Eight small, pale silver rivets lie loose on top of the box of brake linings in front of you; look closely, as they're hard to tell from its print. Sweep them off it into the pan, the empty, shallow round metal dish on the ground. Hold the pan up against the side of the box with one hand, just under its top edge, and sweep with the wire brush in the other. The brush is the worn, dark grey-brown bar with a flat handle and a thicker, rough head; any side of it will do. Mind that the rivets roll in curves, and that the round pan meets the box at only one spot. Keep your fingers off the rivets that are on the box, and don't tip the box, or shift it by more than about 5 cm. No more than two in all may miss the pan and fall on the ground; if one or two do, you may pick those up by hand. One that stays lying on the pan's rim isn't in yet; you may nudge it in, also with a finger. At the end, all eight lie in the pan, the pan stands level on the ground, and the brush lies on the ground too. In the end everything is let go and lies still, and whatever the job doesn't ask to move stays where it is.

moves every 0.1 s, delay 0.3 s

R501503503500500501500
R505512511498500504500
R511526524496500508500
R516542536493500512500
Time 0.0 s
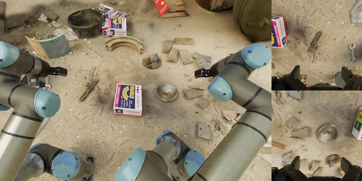C556 R591642367498588547400497502088 L405640368500587550400501498087

R517556544492500514500
R515571547490500517500
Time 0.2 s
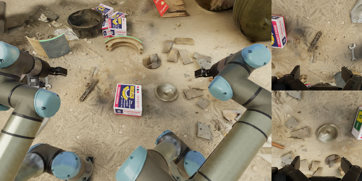C556 R593648372493589544400491502088 L405640368500587550400501498087

R512583548489500519500
R507593545488501520500
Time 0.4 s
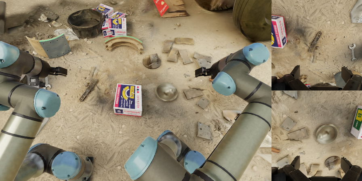C556 R597659380485591539402482503088 L405640368500587550400501498087

R500599540487501519500
R493601532487501518500
